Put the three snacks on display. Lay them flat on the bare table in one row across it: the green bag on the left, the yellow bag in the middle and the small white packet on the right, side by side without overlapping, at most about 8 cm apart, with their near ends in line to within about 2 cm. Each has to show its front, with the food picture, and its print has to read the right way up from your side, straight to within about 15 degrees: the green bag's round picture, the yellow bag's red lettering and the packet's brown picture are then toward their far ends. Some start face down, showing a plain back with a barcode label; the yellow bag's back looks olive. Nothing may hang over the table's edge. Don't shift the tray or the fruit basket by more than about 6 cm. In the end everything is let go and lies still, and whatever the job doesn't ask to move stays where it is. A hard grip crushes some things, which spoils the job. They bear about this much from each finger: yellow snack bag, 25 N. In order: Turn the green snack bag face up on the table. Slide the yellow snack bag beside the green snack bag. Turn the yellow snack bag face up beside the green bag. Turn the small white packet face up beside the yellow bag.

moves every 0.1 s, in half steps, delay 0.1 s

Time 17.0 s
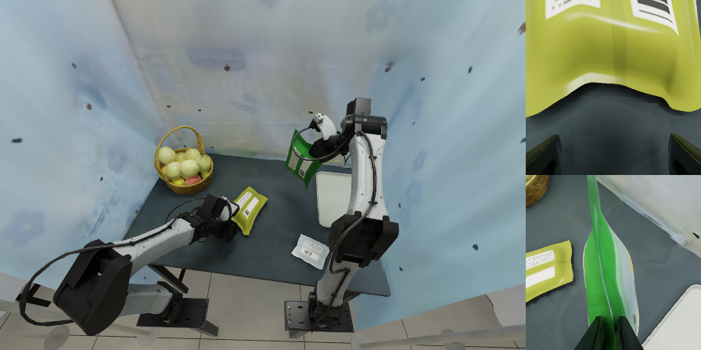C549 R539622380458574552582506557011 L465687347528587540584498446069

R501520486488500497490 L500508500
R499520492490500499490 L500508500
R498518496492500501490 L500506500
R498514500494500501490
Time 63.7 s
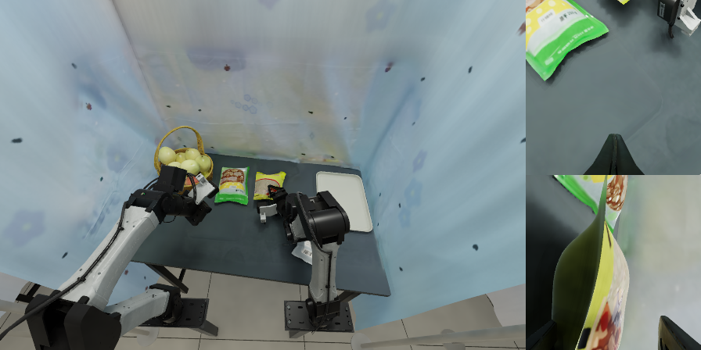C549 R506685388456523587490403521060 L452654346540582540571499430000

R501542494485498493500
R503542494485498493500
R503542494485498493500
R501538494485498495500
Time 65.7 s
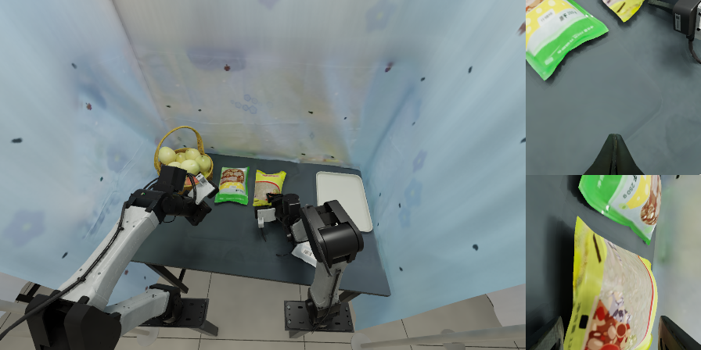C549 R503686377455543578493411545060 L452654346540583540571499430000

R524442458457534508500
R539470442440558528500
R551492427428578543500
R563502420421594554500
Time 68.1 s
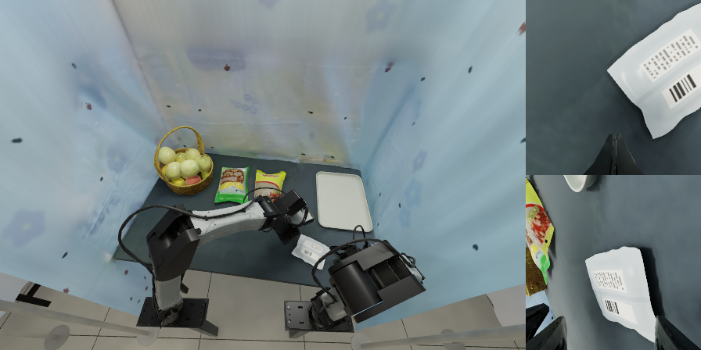C549 R557684317452558566532581452056 L525680335539591515541498409000

R460482498511492511500 L562546516508496495500
R459484496505496514500 L548530516507494493500
R459486494502496516500 L538514517507496493500
R463488493500498516500 L532500517509496491500
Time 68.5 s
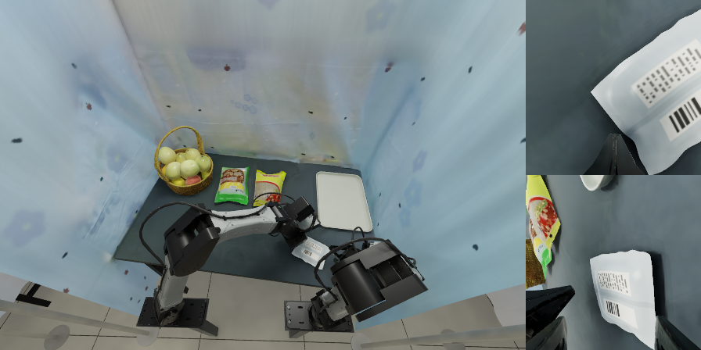C549 R557683318451555568536583458056 L530687335538591515541498409000

R471488495497498514500 L530498517507496493500
R482490496499500510500 L526500516507496493500
R488494497 L523500514506496495500
R494498499 L521500510506498495500
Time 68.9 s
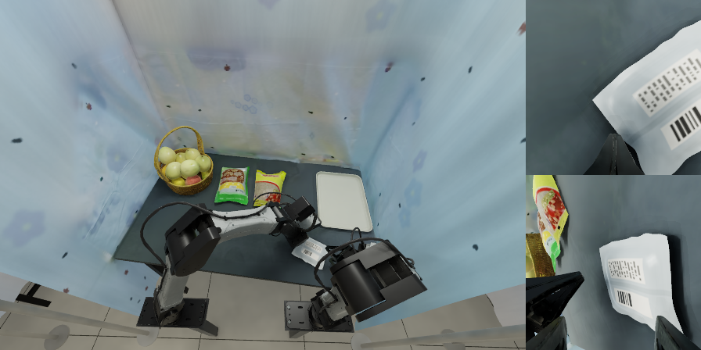C549 R553682317447552567532585459056 L532687336540590517542499409000

L517500506
L508500503
L504500504
hold
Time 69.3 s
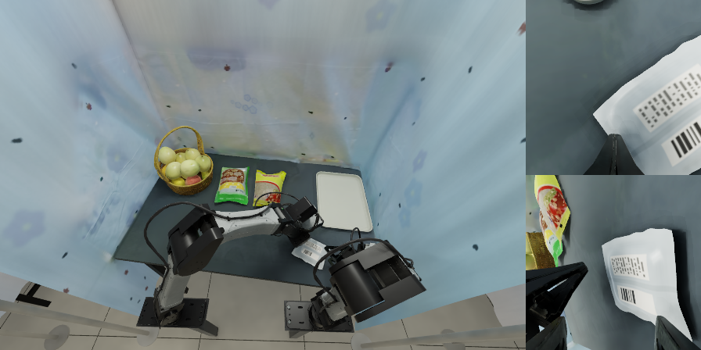C549 R552682317447552567531586459056 L534687337541589519542500409000

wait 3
R502514500504500502500 L498512500
R502528500509500507500 L498524500
R502542500513500509500 L498534500
R508550501517500506500 L494544499
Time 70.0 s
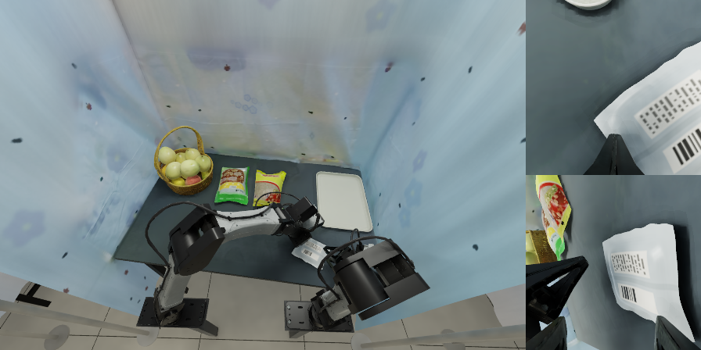C549 R551683317444548567527587459056 L535688337542589520542500409000

R512536503516500497500 L489544495
R515524505513500491500 L485544493
R515512505509500489500 L485540493
R512510503505500491500 L485538493
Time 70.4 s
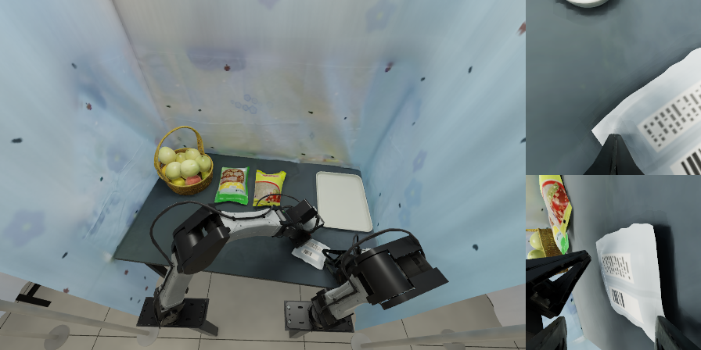C549 R551687317442543569523590464056 L536691338543588520542500409000

R510510501503500494500 L483540494
R510510501504500496500 L483542492496500504500
R508508501 L483536492497500506500
R506506501 L483528492496500504500
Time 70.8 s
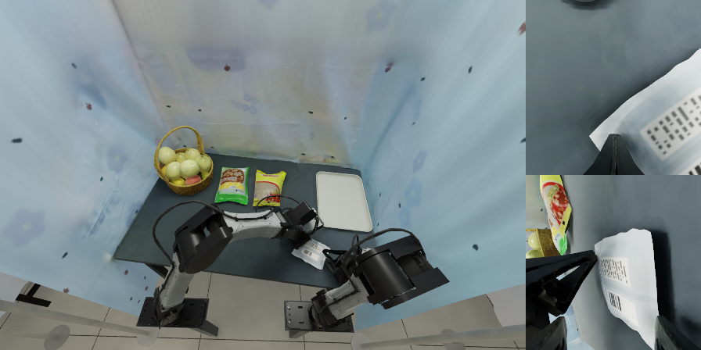C549 R551688317443543570525590465056 L536694338543588520542500409000

R506502501 L483522492
R504502500 L481522492496500504500
L481522490497500506500
L481522490497500506500
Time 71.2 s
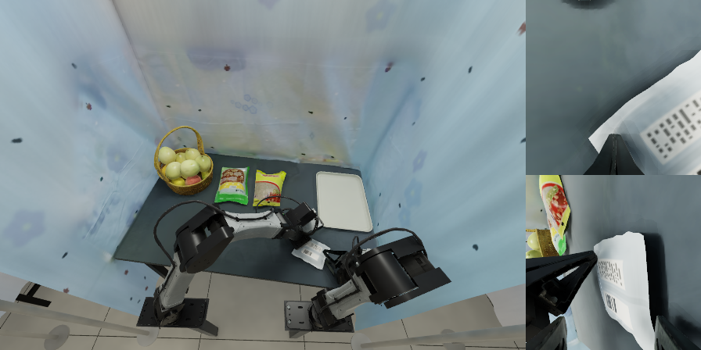C549 R552689317443543570525590466056 L536695338543588520542500409000

L483518492497500506500
L485514493496500504500
L485512493497500506500
L485512491497500506500
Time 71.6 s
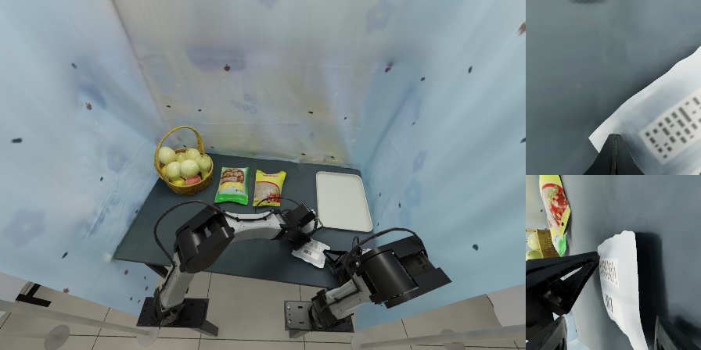C549 R552689317443543570525590466056 L536696338544588520542500409000

L483512492497500506500
L485512491497500506500
L485510493497500506500
L487508493497500506500
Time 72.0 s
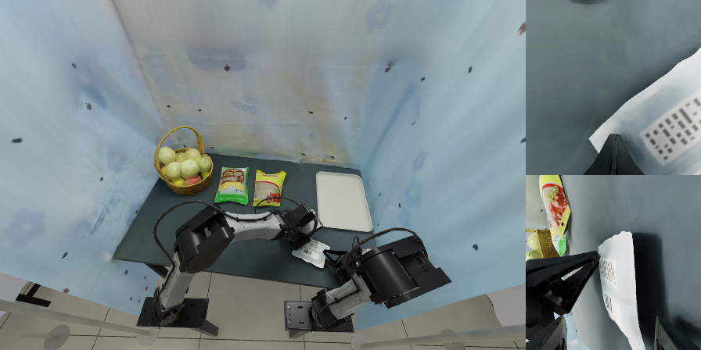C549 R552689317443543570525590466056 L536696338544587521542500409000

L487508493497500506500
L487508493497500506500
L487508493497500506500
L487508493497500506500
L487508493497500506500
L487508495497500506500
L487508495497500506500
L489508495496500504500
L489508495496500504500
L489508495
L489508495
L491508495
L491508495
L491508495
L491508495
L491508495
L492508497
L492508497
L492508497
L493508495
R493502509502500502500 L493508495
R486506519504500504500 L493508495
R479506530509502507500 L494508497
